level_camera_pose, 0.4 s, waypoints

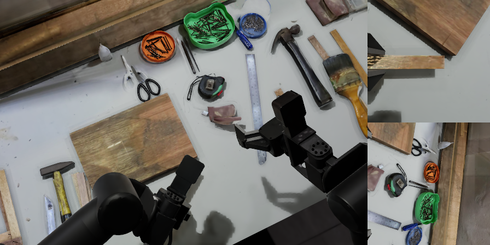R 156 775 249, -43 60 67, 83 -3 56, 107. L -20 915 62, 12 97 22, 86 1 -51, 20. Camera 968, 0 96 28, 100 0 0
R539694312457560567583497556107 L495729266512597522586501449020

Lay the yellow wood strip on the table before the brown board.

L495734264512597521586501449002
